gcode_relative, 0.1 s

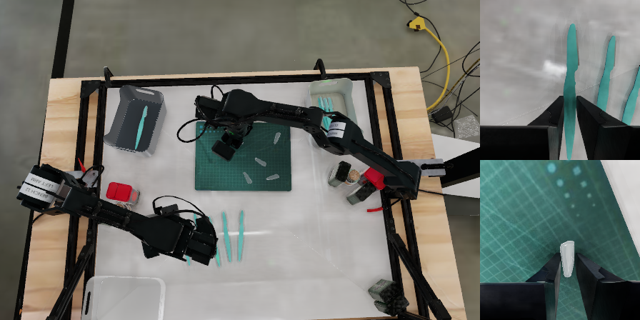R 166 4 14, -1 0 -100, 82 -57 0, 12. L -124 167 44, 1 2 -100, 25 -97 -2, 10. Camera -168 15 1017, 26 -2 -97, -4 -100 1

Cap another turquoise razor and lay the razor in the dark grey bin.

T1 G91 G1 X0.0 Y0.0 Z0.0 A0.0 B0.0 C0.0 S0.0
T2 G91 G1 X0.0 Y0.0 Z0.0 A0.0 B0.0 C0.0 S0.0
